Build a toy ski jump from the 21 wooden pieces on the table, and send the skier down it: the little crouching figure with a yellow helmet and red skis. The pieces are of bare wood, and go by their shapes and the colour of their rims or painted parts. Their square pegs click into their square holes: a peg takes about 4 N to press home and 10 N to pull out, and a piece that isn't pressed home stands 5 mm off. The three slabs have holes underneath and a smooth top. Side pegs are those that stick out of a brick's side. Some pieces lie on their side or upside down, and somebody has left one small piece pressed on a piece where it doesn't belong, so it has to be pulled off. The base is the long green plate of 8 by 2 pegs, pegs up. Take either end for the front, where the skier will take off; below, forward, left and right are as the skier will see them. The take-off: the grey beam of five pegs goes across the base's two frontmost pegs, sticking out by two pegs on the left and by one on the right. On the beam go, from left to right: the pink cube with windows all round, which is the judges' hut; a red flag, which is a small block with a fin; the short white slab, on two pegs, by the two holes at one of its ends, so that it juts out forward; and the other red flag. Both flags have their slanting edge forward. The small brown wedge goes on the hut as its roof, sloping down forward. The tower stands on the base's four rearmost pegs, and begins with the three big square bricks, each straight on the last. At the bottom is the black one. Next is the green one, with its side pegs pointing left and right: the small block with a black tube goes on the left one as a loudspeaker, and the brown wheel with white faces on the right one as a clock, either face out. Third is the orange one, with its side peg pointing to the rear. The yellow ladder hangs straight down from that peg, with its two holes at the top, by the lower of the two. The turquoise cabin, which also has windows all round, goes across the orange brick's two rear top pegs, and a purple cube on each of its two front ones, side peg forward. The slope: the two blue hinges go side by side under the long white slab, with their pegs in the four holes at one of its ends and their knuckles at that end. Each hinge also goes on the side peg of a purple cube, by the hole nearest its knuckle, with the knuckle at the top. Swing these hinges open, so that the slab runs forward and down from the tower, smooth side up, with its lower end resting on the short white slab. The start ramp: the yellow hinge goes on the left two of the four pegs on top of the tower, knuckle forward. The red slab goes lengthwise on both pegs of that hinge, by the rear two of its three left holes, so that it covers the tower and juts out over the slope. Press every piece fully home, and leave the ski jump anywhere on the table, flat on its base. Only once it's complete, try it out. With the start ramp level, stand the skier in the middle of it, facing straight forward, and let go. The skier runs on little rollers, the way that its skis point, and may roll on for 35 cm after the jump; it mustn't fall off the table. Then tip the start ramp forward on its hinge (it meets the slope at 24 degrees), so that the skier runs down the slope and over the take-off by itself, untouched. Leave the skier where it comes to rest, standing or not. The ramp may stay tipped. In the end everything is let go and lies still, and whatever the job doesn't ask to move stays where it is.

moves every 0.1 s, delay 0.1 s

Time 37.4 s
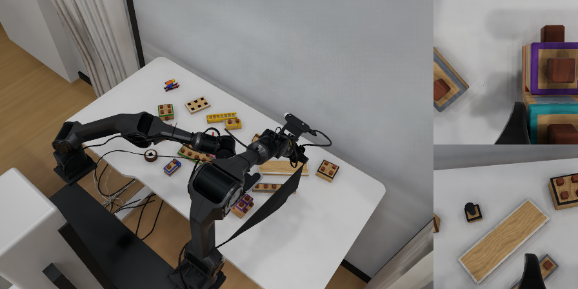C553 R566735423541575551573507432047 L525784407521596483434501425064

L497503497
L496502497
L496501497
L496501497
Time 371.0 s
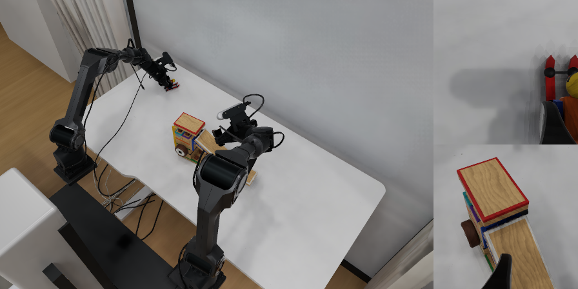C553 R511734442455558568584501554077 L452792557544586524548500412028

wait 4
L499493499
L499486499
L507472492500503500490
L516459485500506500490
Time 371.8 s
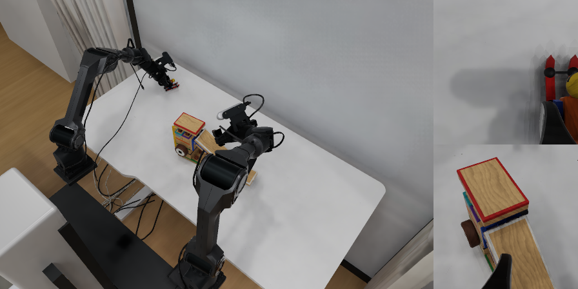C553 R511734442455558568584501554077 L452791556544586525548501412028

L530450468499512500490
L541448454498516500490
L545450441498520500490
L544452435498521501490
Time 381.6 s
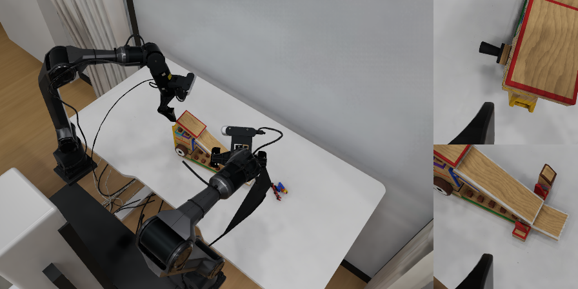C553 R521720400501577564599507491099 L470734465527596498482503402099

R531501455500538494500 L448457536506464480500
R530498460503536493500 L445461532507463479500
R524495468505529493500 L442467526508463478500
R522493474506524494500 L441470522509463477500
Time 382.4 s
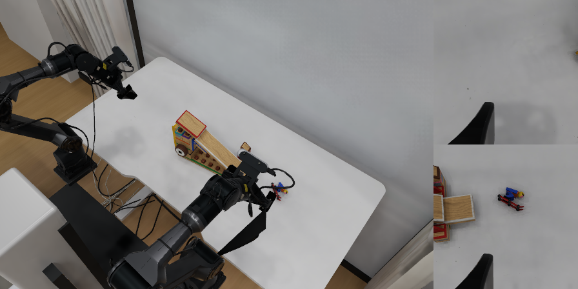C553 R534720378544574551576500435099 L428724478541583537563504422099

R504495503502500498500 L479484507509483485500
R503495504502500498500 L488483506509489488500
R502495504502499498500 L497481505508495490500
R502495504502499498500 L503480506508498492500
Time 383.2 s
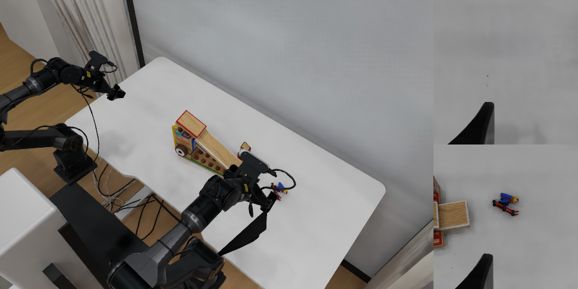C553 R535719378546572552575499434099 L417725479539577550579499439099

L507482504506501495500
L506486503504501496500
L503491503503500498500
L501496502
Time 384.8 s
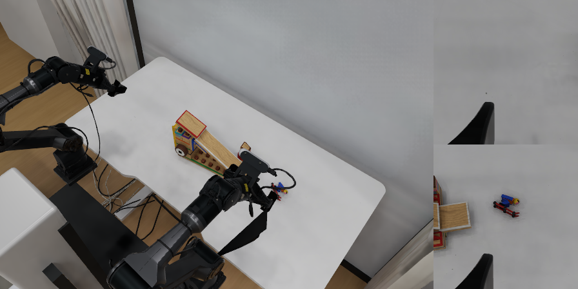C553 R535719378546572552575499434099 L419720480543572554579499438099

hold
hold
hold
hold
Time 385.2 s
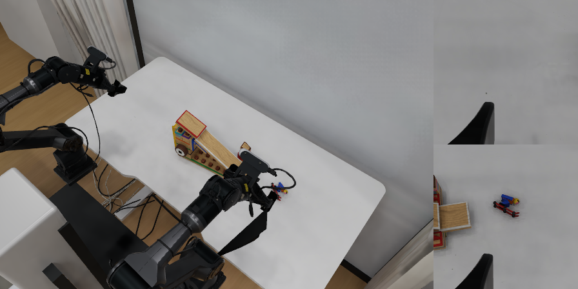C553 R535719378546572552575499434099 L419720480543572554579499438099

done
